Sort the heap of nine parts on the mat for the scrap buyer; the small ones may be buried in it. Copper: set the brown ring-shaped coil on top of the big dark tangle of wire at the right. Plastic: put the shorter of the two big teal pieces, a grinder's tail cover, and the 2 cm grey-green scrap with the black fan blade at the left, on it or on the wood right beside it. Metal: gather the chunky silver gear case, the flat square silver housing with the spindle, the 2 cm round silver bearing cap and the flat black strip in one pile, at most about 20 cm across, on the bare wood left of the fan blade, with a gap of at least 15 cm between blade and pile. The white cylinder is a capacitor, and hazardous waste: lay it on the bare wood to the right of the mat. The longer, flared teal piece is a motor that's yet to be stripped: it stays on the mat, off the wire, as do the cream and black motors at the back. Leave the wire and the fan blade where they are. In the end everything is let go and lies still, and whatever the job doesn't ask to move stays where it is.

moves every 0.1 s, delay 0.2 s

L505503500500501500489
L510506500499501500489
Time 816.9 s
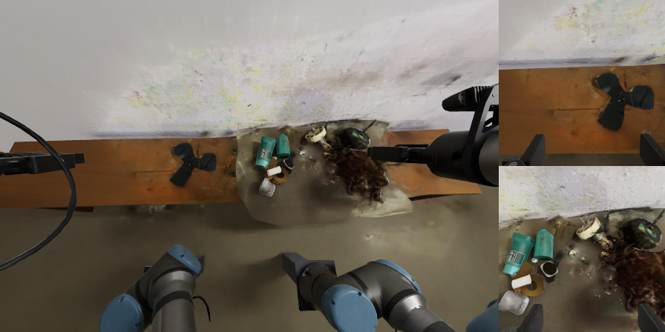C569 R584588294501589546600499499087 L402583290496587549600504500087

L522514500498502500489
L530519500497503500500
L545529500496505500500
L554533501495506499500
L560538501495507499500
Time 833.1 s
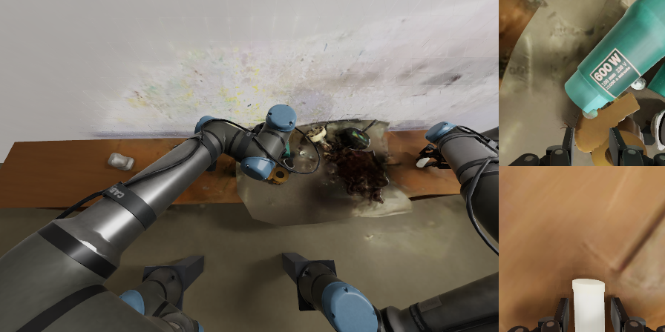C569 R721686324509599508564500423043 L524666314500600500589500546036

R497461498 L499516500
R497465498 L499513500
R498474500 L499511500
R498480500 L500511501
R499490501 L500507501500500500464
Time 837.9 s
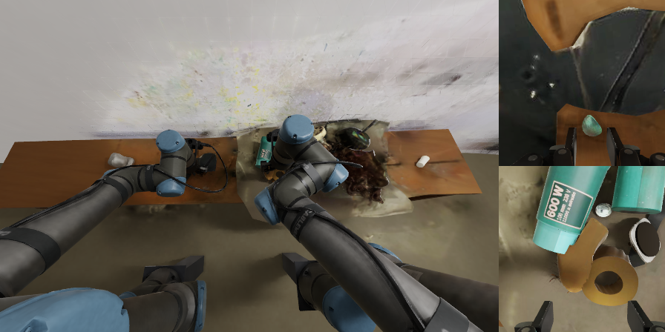C569 R532662306502600501600498509071 L443688312500600500599500485032

R501513499
R501507500
hold
hold
hold
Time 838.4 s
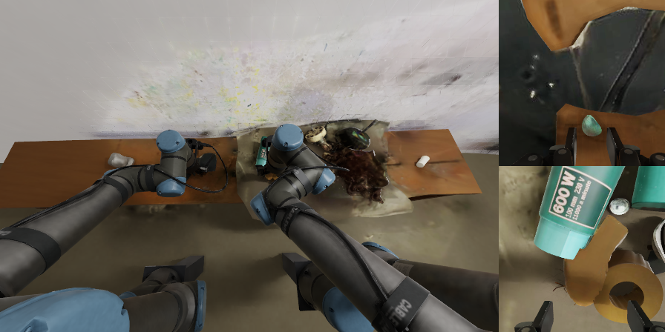C569 R529672305501600500599499511071 L443688312500600500599500485032

R501512500 L500491500
R501523500 L500482500
R501528499 L500468501
R501524499 L500461501
R501519499 L500460501
R501517500 L500464501
R501510500500500500460 L500474501
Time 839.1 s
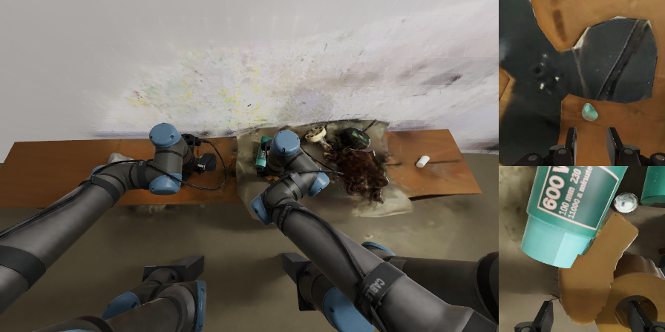C569 R529681305501600500599499511071 L443677311500600499599500485032

R501505500500500500460 L500481501
R500501499500500500460 L500490501
R500501500500500500460 L500495501
R500501500500500500460 L500498501
R500501500500500500460
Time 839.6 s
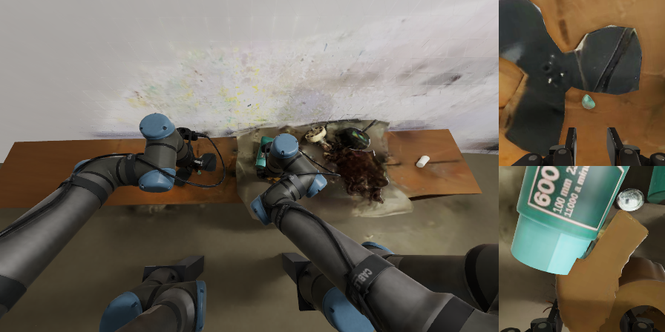C569 R530684305501600500599499511053 L443668311500600499599500485032

R500500499500500500460
R500500499
R501500499
R500500500
R500500500
R500500500
R502494498
R503488496
R504482495
R504480496
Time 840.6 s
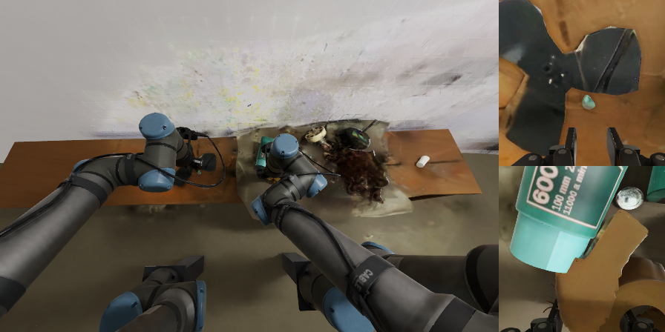C569 R530683305501600500599499511053 L443668311500600500599500485032

R509469493 L513494501501503500539
R513458491 L525489501501505501539
R533460496501497500490 L546482502501510502539
R550471504501494501490 L556481503501512502525
R565483510500492501490 L565482504502514502512
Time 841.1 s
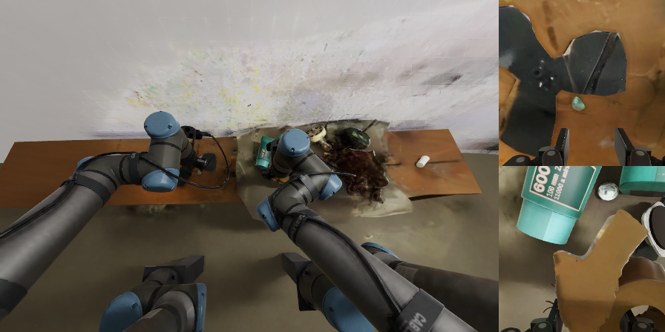C569 R535671301501600500599499511053 L449665312499600501598501481053

R567488511500492501490 L566487503502513503500
R567491512500492500490 L567492503501514503500
R567491513501491501490 L568496503501514503500
R567490513501491501490 L568500503501514503500
R567491513501491501490 L569502503501513503500
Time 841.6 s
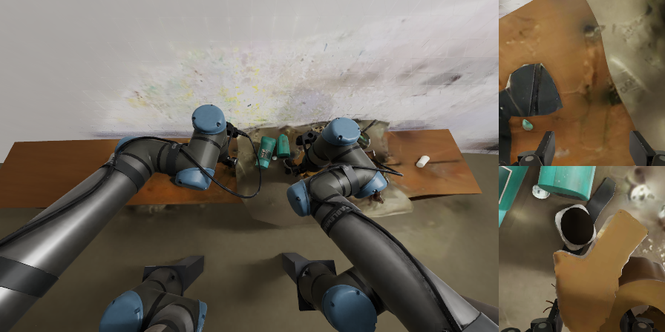C569 R563664305501600500597499523052 L478658313495600504592506461072

R567491513500492500490 L568504503501513503500
R568492513500492500490 L568504503501513503500
R568492513500492500490 L568504502502514503500
R568492513501491501490 L568504503501514503500
R568491513501491501490 L569504503501514503500
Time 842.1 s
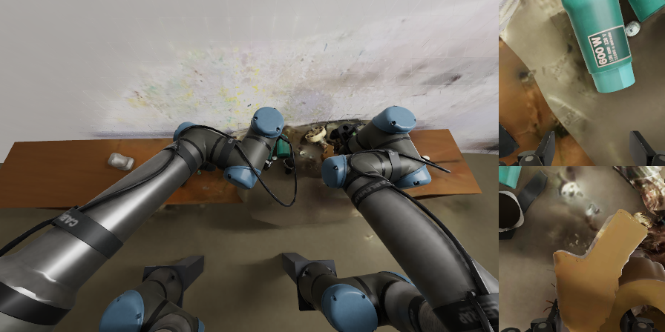C569 R594660310500600500593500536052 L510658314492599508581511442072

R568491513500492501490 L569504504501513503500
R561497511500493500490 L566506503502514503500
R556502511500493500490 L564509504501514503500
R534518506501495500490 L545522504501510502500
R518528505 L528533505500505501500
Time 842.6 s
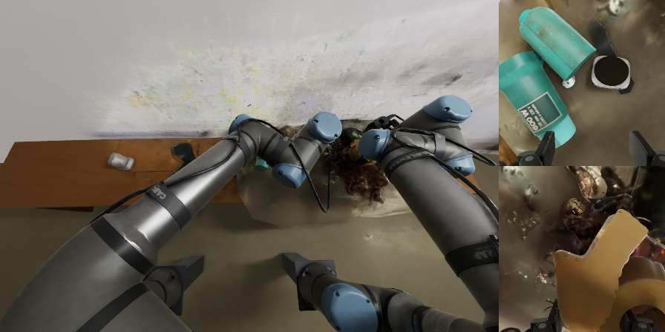C569 R624658315498600500588501548052 L541659316490599513566516427072

R502530500 L508533504
R502522501 L503526503
R500516501 L499513502
R500515501 L498509500
R500508501500500500514 L498503500
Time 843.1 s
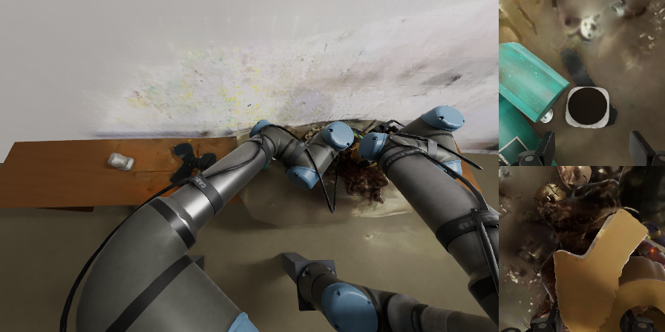C569 R630668316498600501586501550052 L551670317490598514561517422072

R500503500500500500514 L499503500
R500499501500500500514 L499502500
R500499501500500500511 L499502500
L499502500
hold
